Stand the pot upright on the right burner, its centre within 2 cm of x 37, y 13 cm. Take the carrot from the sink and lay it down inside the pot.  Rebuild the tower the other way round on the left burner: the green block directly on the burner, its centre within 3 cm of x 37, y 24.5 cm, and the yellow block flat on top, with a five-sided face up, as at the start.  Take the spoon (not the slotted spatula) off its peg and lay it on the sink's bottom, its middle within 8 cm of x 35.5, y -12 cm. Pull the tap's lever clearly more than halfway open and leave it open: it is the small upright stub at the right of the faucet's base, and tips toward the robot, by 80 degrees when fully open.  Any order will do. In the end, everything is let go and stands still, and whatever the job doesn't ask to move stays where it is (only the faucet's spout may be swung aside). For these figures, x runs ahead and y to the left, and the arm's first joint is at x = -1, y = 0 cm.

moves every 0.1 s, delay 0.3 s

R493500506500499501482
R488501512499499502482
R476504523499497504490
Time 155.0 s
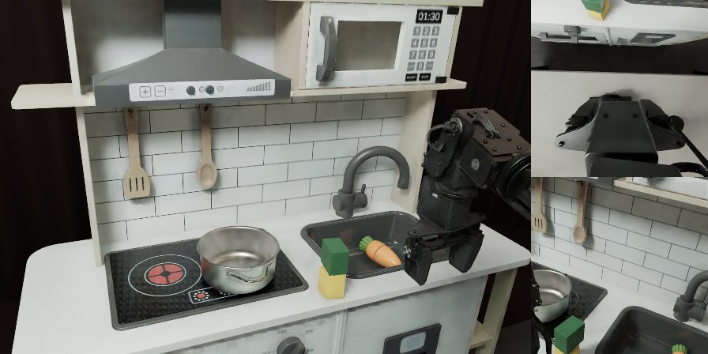C521 R548568355500600507409503459050

R467505531499496505500
R459508538498495505500
R454509543498495505500
R452510545498495505500
R452511545497495505500
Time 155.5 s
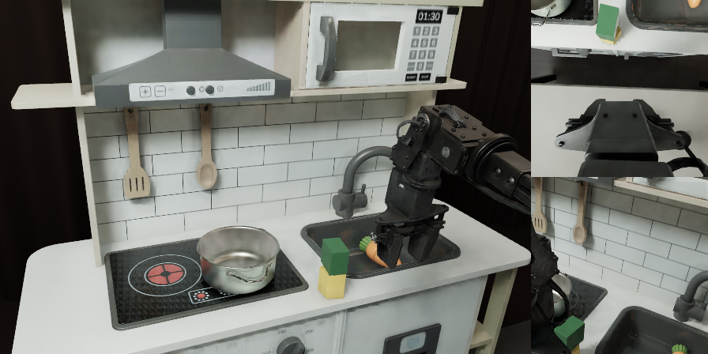C521 R538569365494599509410498457033

R451512546497495505500
R451514546498495505500
R457516540498495505500
R462517535498495504500
R476518523498496502500
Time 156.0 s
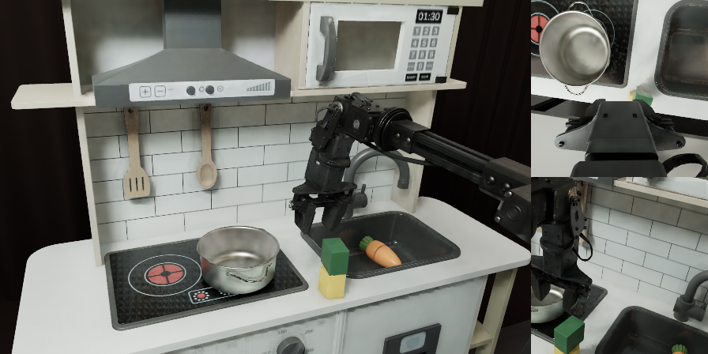C521 R515571387482598509414489451033

R486518512
R495511505
R498505501
R499502501
R499502501
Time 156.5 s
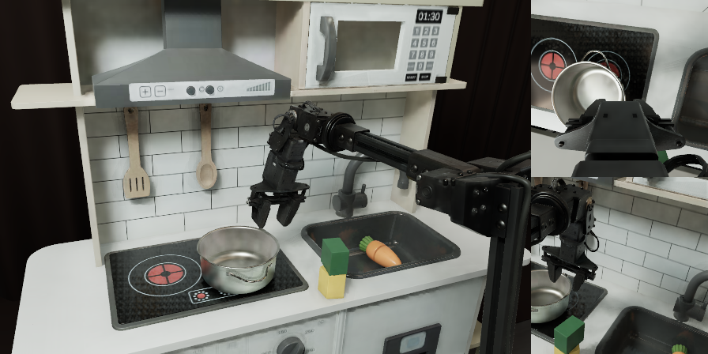C521 R502578399477597507416484448033

R498502500
R498502500
hold
hold
hold
hold
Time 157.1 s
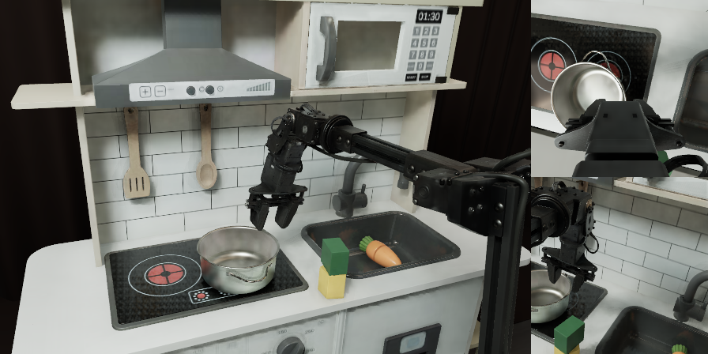C521 R501578399477597506417483447033

hold
R501507500
R503514499499501499500
R504521499
R506528499
R505523499
R504518499
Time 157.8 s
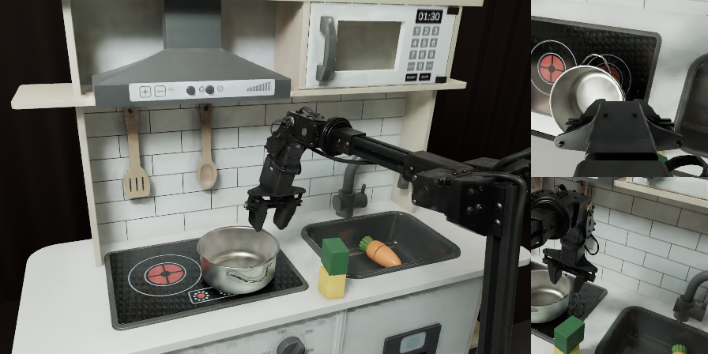C521 R501580400476597508417483447033

R504510499499502499467
R503505499499502499467
R503503499499501499482
R503503499499501499494
R503503499499501499494
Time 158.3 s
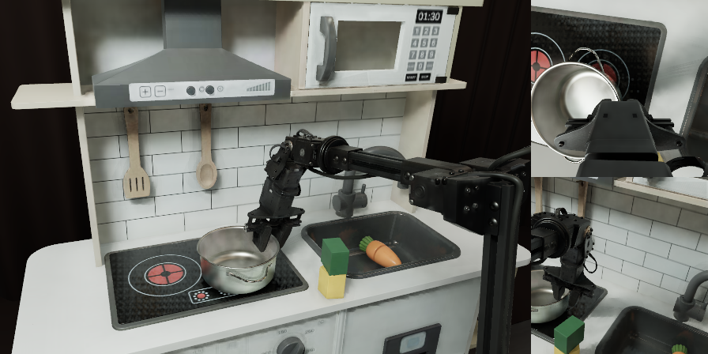C521 R501588400476597507417484446013

R504503500499501499494
R503493501499502500494
R503481502501502500494
R501483515500500500494
R499489529
R500496529
R502505520
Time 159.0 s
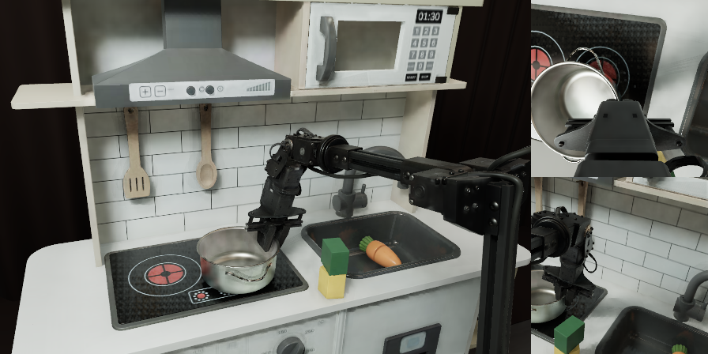C521 R501586400477597505417483447007

R501501511
R501498505
R501495502
R501495501
R500495501
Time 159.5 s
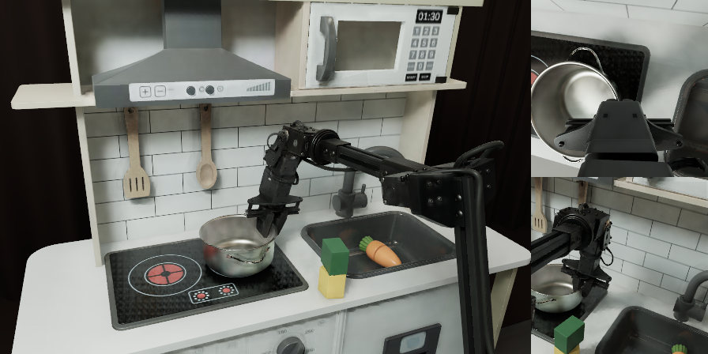C521 R501587409478597505416483448007

R501495502
R500496501
R500497501
hold
hold
hold
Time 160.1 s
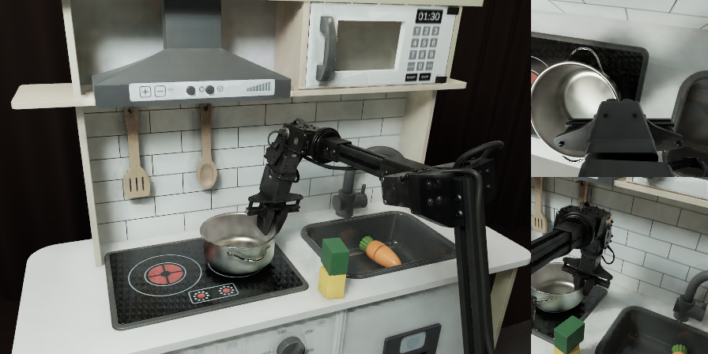C521 R501586410478597505416484448007

hold
R500506501500499500494
R500513501500498500494
R500511500499499500522
R500507500499500500522
R500505499499500499516
R500504499
R500505499
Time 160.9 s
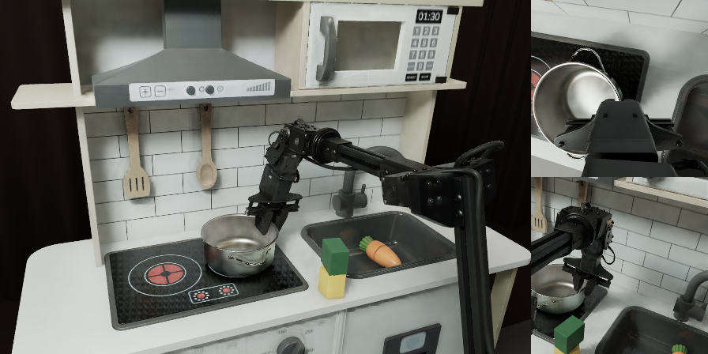C521 R501587410476597506418483446018

R500505499
R501503500
R500492500501501500500
R501482501
R506472497503502499500
R510466493504504499500
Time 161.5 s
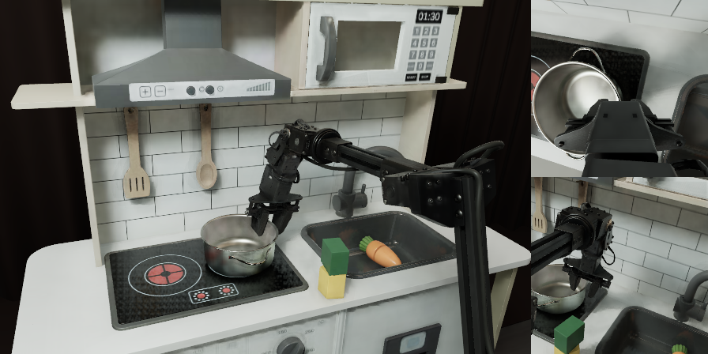C521 R501587410476597506418483446027

R522470478506509497517
R532476467508513495517
R537480458508514495509
R536482457509514495500
R533485462509513496500
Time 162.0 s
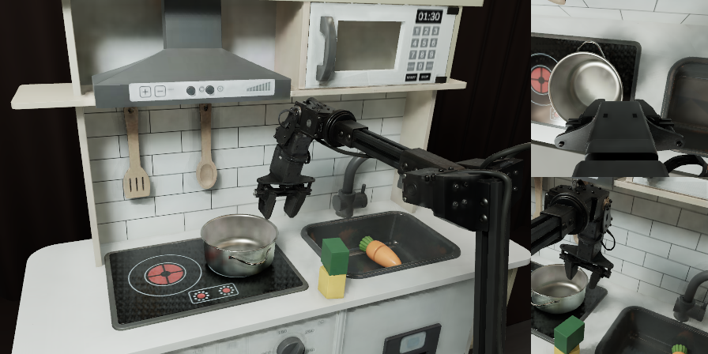C521 R507576405480597511412487454038

R527490469507510497500
R517498481505506498500
R508503490504502499500
R503503496
R501501498
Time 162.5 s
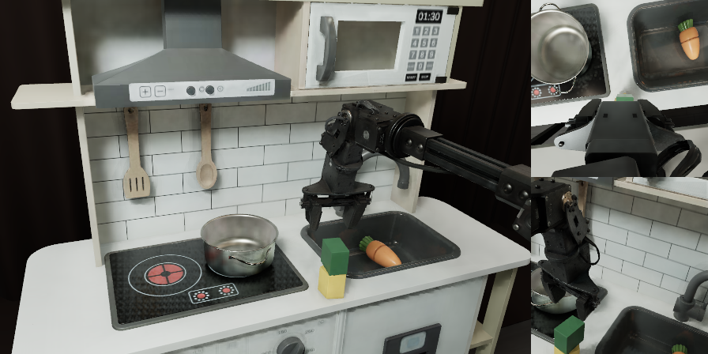C521 R523571388491597524403497476043

hold
hold
hold
R500507500
R499513501499500500500
R500522500
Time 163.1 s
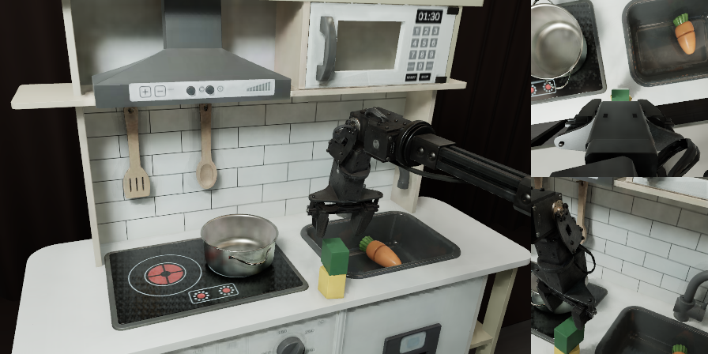C521 R525572386491596526403498477043

R499529501498500499500
R500526499
R500519500
R500511500499500499460
R501505500500501499460
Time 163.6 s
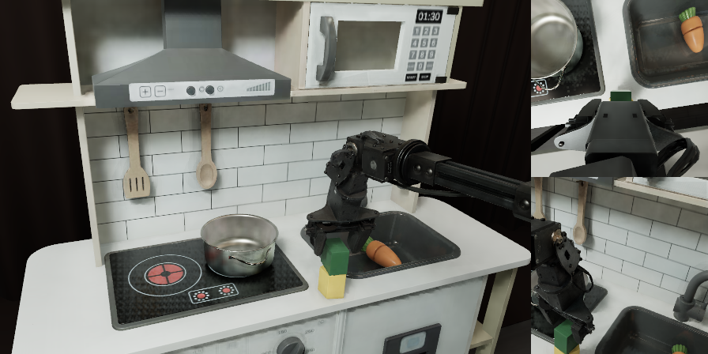C521 R524581386491596527403498477043

R500502500500500499471
R500501500500500499475
R500501500499500500475
R500502500499499500475
R500490499500499500490
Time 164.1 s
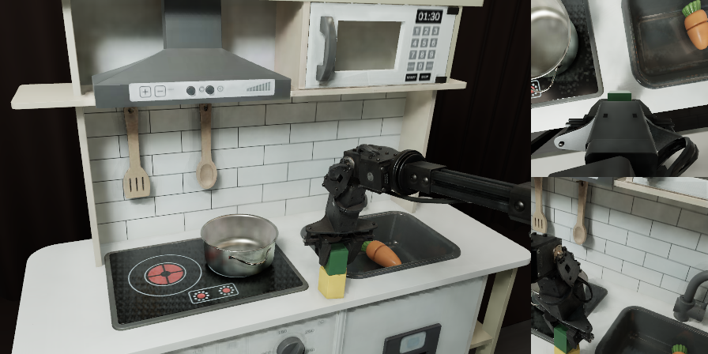C521 R524584387492596527403498478026

R499478500502499501490
R487476501501494501490
R475476504499490502490
R455483504499482501490
R442490505499476500490
R431495505498471500490
R429497504498470500490
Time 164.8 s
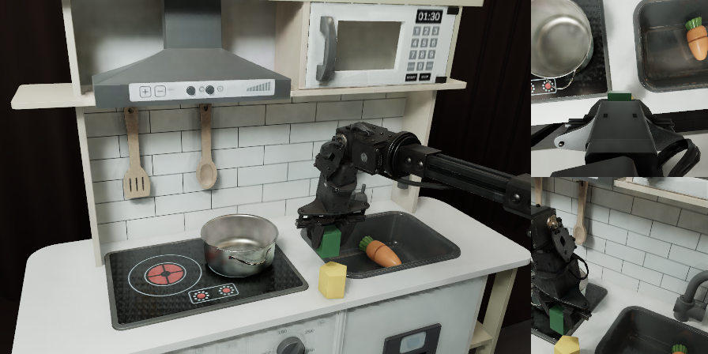C521 R519577387490596526405499468026

R429500504498470500490
R429500504498470500490
R432507504498473499490
R434514505498473499490
R451531502497480499490
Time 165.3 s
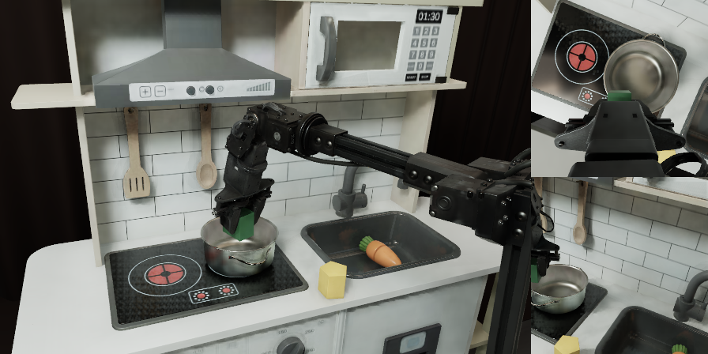C521 R488573389480596519432500427026

R468543500497488499490
R485535500498494500490
R494522499
R498509498
R498500498
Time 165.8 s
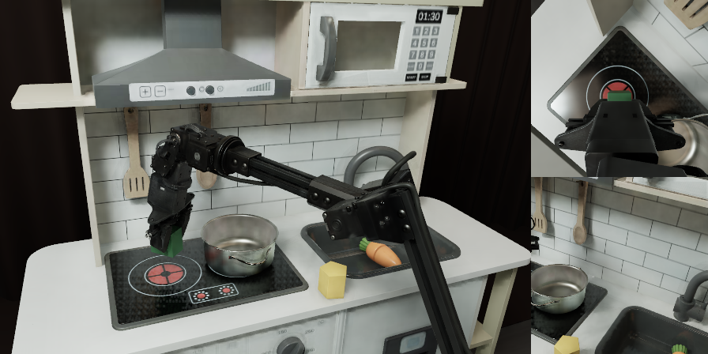C521 R465585391478597510460500408026

R498498498
R498499499
R498498500
R498498498
R498498499
hold
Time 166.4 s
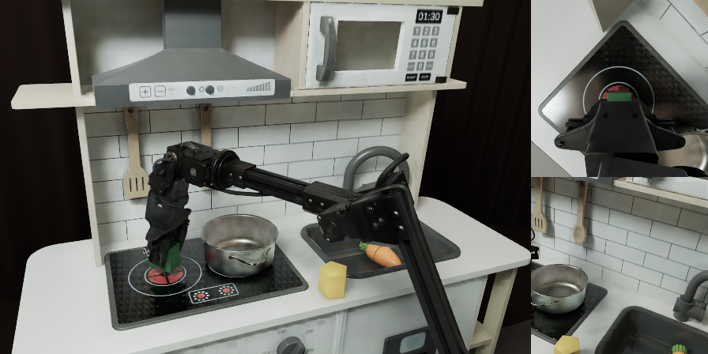C521 R464589391478597509461499408026

hold
R502501502502501503490
R505501504503501506490
R506505502502501504490
R504504502
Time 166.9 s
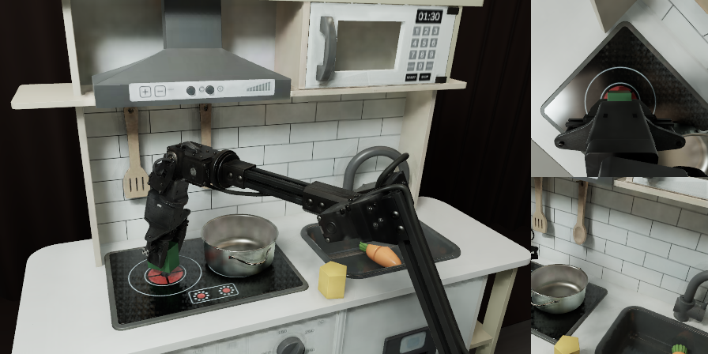C521 R463590391477597509461499408026

R503503502500501501514
R503500503500501500514
R503499503500501500512
R503500503
R503500503
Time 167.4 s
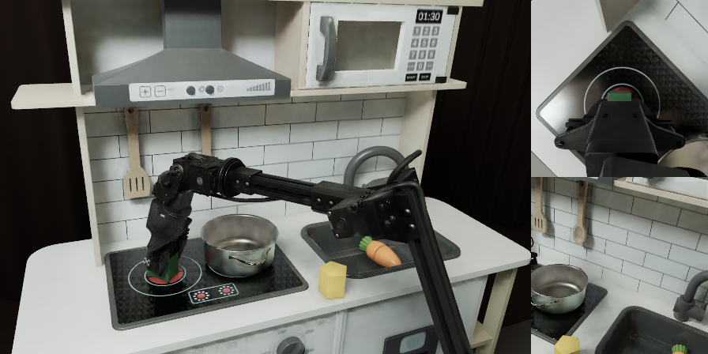C521 R463592390472595510462499407032

R503500504
R502499502
R502491502
R501482502501502500500
R503468502
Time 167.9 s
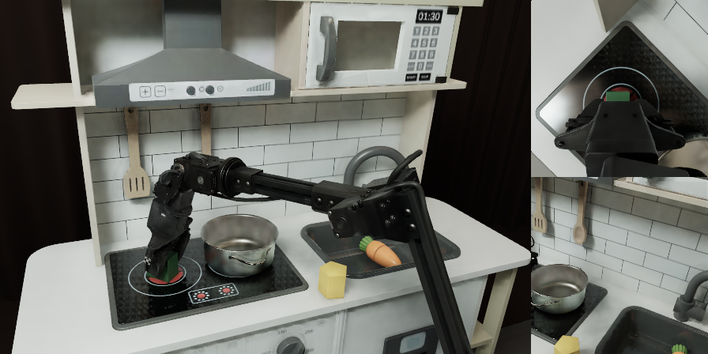C521 R464592390472595510462499408038

R504455501
R519462498502501502512
R534475495502501503512
R553486493502503503507
R563494493503505505500
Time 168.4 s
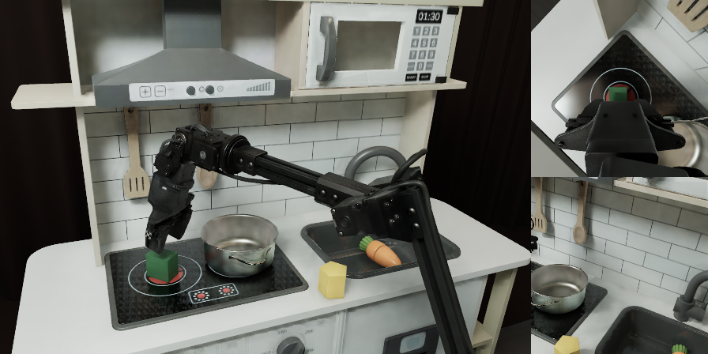C521 R465580390472595510461498408041

R568498492503505505500
R568499492504506505500
R567500492504506505500
R566500493504506505500
R559502494504506504500
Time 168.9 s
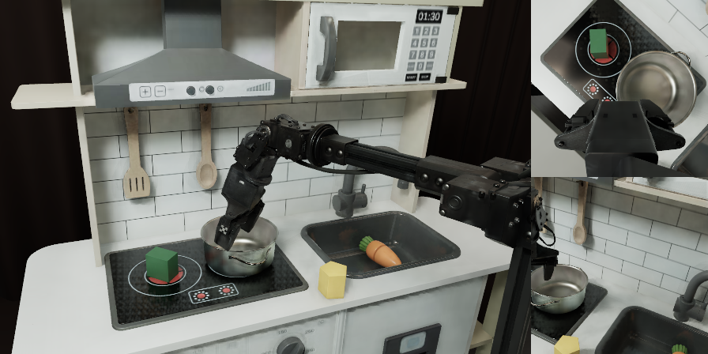C521 R493577387468594515458500409049

R554504495503506504500
R535508497502505503500
R520509500501505501500
R507506501
R502502500
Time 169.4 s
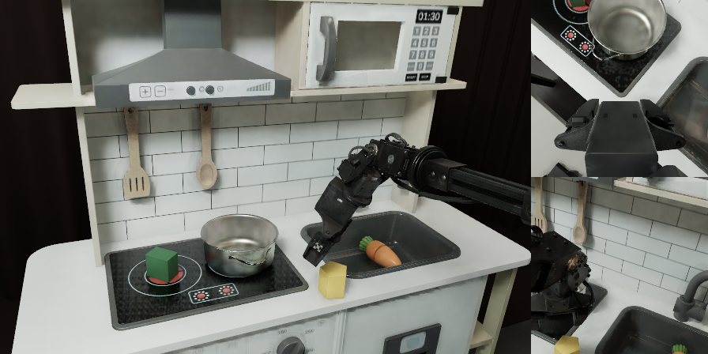C521 R521580383463591521453501412049

hold
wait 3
R500507501
R500515501499500500500
R500523501498499499500
R500527501
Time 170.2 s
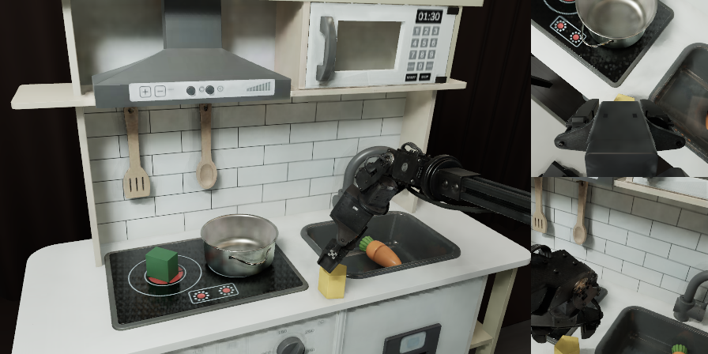C521 R524582384463590523451502413049

R500525500
R500521499
R500511500499499500460
R499505499498499500460
R500502500499500500463
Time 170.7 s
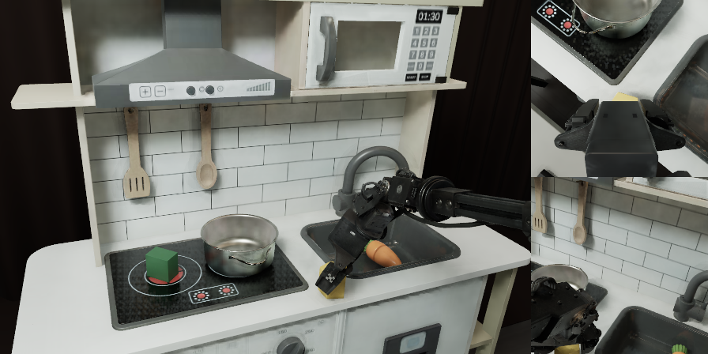C521 R525592384463590523451503413049

R500502500499500500463
R500502500499500500463
R501491501500500499490
R501480502501500499490
R498467500
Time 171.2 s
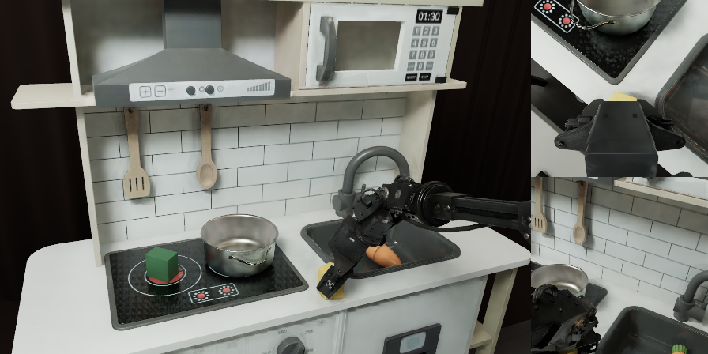C521 R524593384463590523452502412038

R494455501
R476460503
R459469505502499499490
R441481506
R432491507500497499490
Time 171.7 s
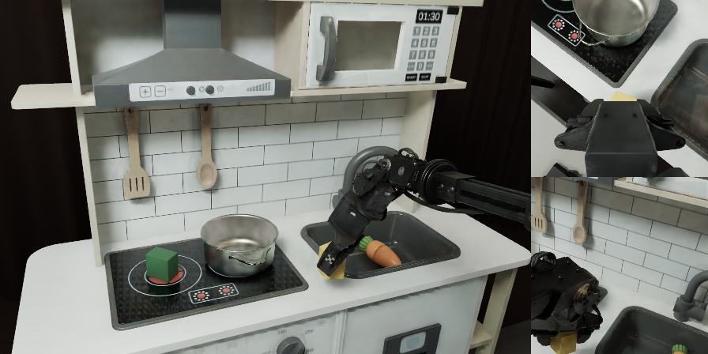C521 R523582384463590522449500414038

R428497505
R430499503499497498490
R428499505499498498490
R428500505500499498490
R435506504
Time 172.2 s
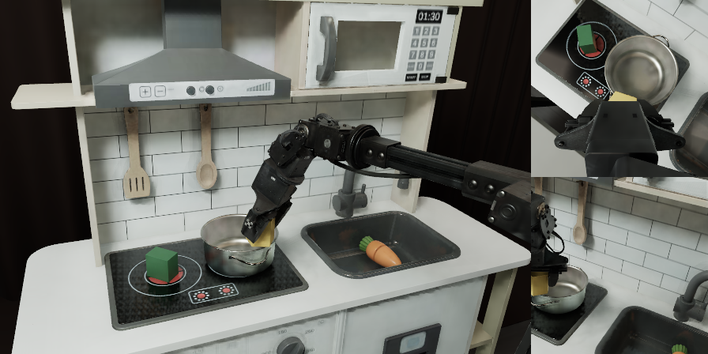C521 R495574387463590522447499415038

R442510503500499499490
R464517500499499498490
R482522499
R494512499
R498502500
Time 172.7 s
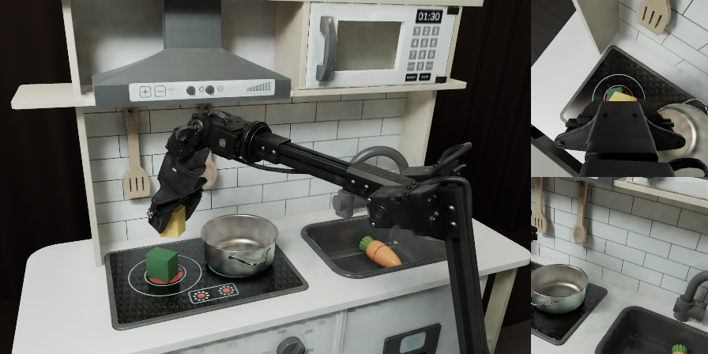C521 R465575390463591521447498415038

hold
R499499499
R498499498
R498499498
hold
hold
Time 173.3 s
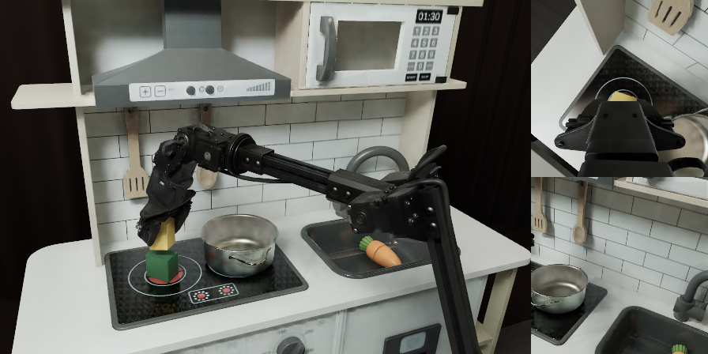C521 R462579390464591520447497415038

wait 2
R502500500502499501490
R503500498502499502490
R503504498
R501503498501499501490
R501502499501499500514
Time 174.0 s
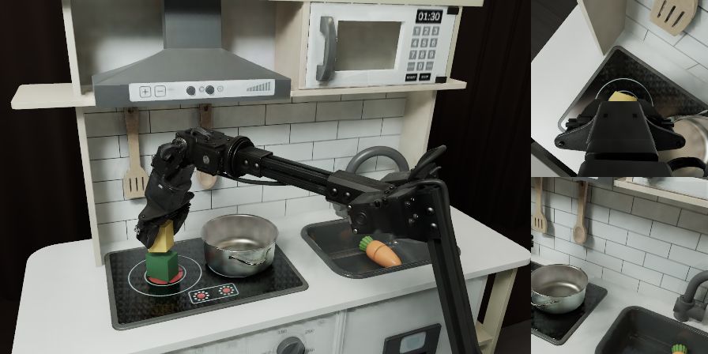C521 R462580390464591521447499415038

R501501499500499500513
R500498499500499500511
hold
hold
hold
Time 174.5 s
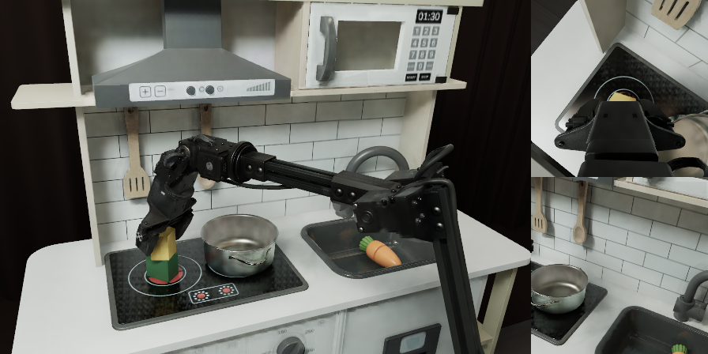C521 R463582390463590522447499415048

hold
R500490500
R499481500501500501500
R503470503500501502500
R509463506500502501500
R525474511498504500500
R540489516497507498500
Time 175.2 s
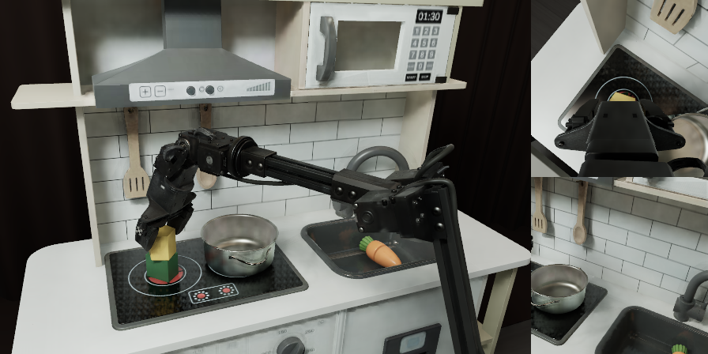C521 R463578389464591521448499415049

R554501525497510498500
R560510527496511499500
R563513529496512499500
R562512528497511499500
R564513528497511498500
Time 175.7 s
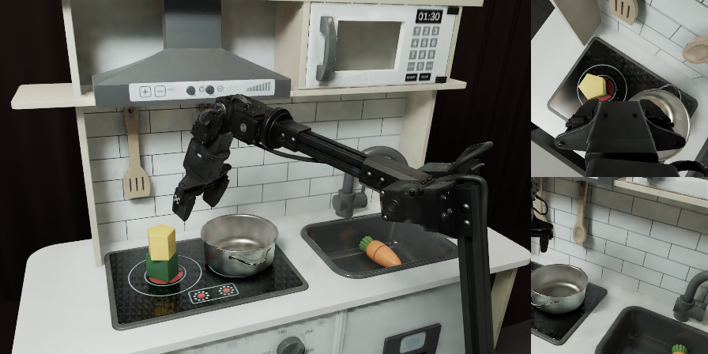C521 R478571395468592522443500418049

R563514527497512498500
R563517528496512498500
R562519527495512498500
R565517528496512498500
R564514528497512499500
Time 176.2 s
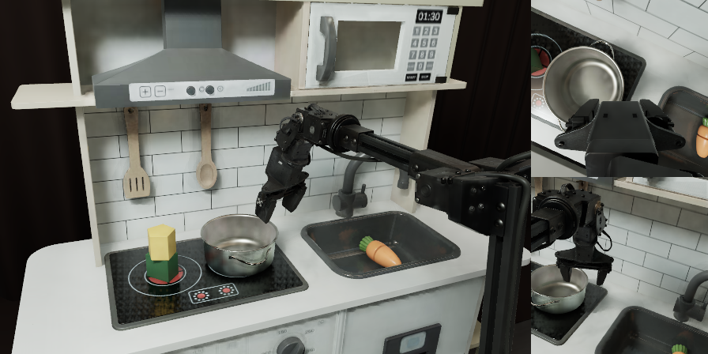C521 R507578409476595522431499428049

R565516527496512498500
R567518527496512496500
R560518524496511497500
R553520520496510498500
R534521511497507499500
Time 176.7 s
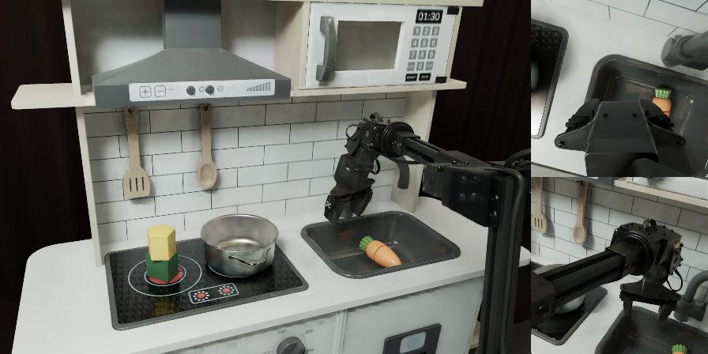C521 R536585422484597521421500439049

R521521505497504499500
R510513501
R505506502
R505503501
R505502501
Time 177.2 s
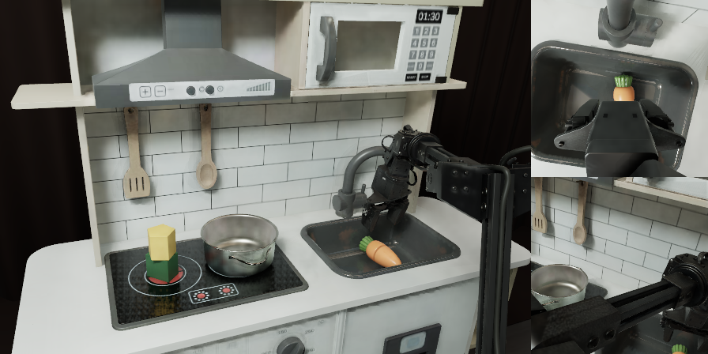C521 R552592429488598518415499447049

R505502501
R505502501
R503502501
R502501500
hold
hold
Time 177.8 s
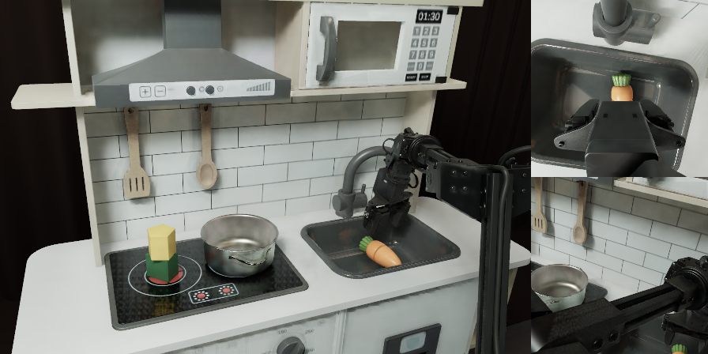C521 R553593429489598517415499448049

R500507500
R497515500501500501500
R498526498
R498533498498500502500
R498530497498501502500
R499525498
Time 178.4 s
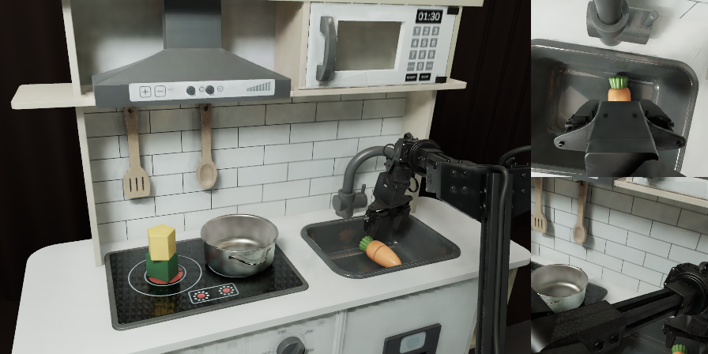C521 R553597430489597520414501449049

R499513498499500501460
R498506498498500501460
R498502498499501502465
R498502498499501502467
R498502499499501502467
